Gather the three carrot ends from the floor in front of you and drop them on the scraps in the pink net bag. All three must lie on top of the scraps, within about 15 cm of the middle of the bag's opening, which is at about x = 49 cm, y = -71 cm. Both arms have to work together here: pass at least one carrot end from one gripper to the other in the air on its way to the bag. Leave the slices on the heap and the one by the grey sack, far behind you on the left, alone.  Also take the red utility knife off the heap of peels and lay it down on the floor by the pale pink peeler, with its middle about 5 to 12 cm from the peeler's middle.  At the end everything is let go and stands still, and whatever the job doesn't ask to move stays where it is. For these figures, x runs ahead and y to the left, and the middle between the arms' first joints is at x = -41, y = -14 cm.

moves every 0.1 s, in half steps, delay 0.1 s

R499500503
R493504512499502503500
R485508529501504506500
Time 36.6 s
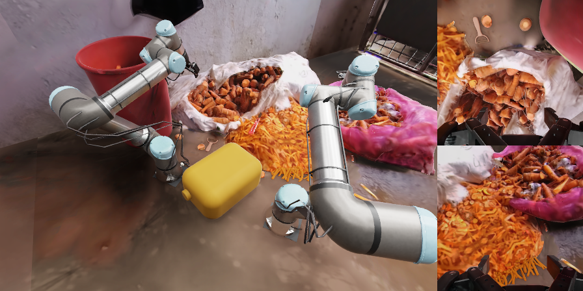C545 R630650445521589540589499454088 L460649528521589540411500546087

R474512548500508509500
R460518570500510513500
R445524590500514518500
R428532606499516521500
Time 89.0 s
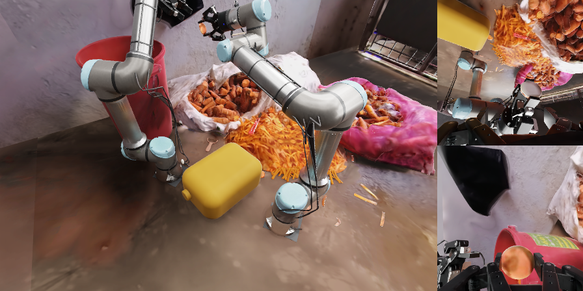C545 R481587521425538555538592489052 L469572510582553477527500596087

R658594669499530470490
R741634714496540458490
R696606665496532467490
R652582623497524475490
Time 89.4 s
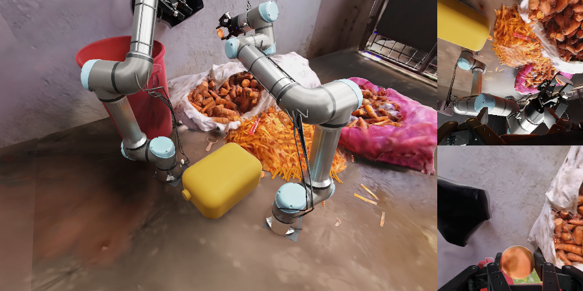C545 R503600545440547565549585482052 L469572510582553477527500596087

R737620654493534466490
R693596620494526472490
R820654662486540456490
R764626626488532464490
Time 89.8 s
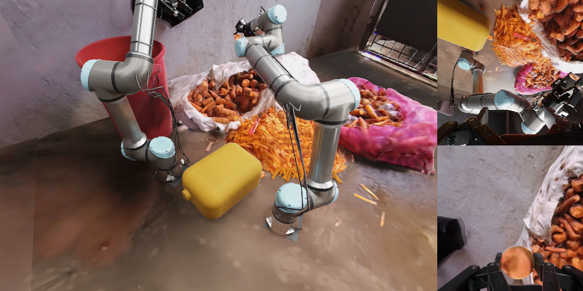C545 R527612562456556570557578474052 L469572510582553477527500596087

R706598592490524474490
R807642600483532464490
R746614573485524472490
R700592555487520477490
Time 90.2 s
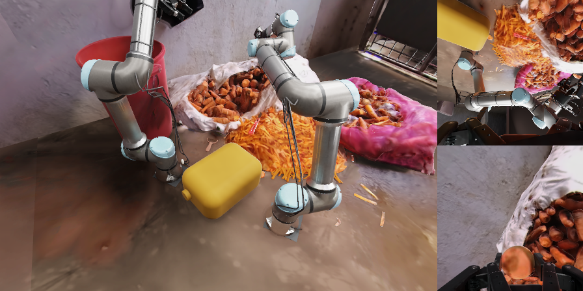C545 R558627576473564572563568463052 L469572510582553477527500596087

R812640553478528466490
R753614537481524474490
R707592527485518478490
R816640511475526470490
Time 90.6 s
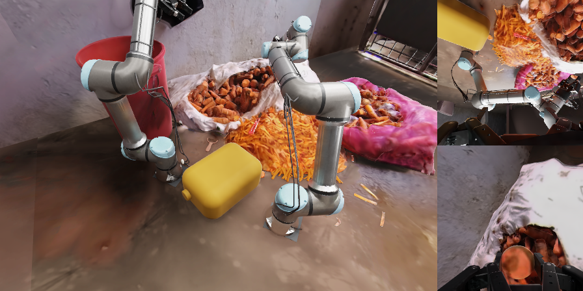C545 R589641583488572569566557452052 L469572510582553477527500596087

R754612505480520476490
R708592500483516482490
R807636472472524473490
R745610472477518480490
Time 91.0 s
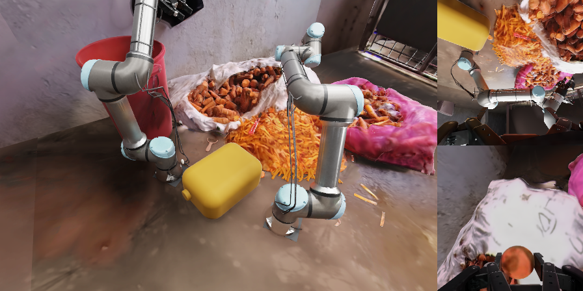C545 R616652584500577564567547443052 L469572510582553477527500596087

R699590473481516482490
R784630438470520479490
R724604446477516484490
R681584453481512487490
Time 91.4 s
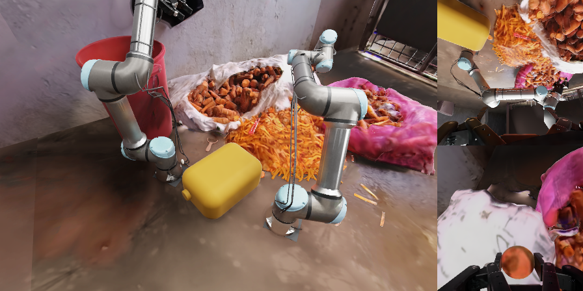C545 R648667580513582555565535433052 L469572510582553477527500596087

R749618415473516484490
R697592430477514489490
R769628386468518484490
R710600406474514488490
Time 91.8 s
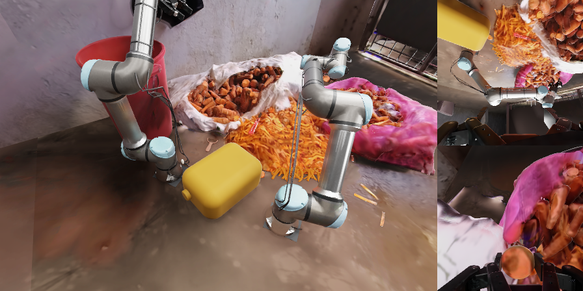C545 R675679572521586546563524426052 L469572510582553477527500596087

R737616379470516488490
R674588405477512493490
R675590397477512493490
R642574412480508496490
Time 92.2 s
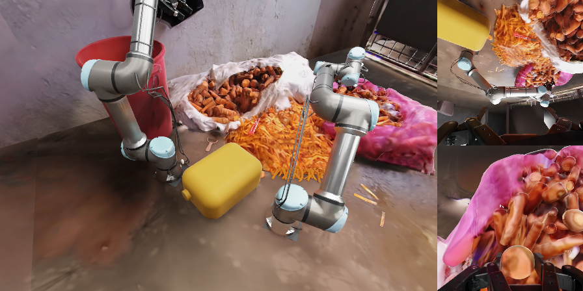C545 R701691560528590535559512420052 L469572510582553477527500596087

R604554434485506496490
R566536456490504498490
R537522474495502498490
R520514486
